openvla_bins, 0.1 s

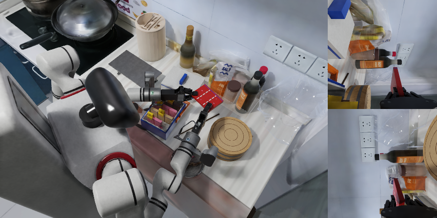R 174 -3 947, 48 -74 47, 1 53 85, 28. L 125 -58 982, 100 0 -1, -1 -53 -85, 12. Camera 978, 0 -54 -84

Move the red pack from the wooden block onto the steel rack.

123 134 124 128 128 128 114 128 128 128 128 128 128 0
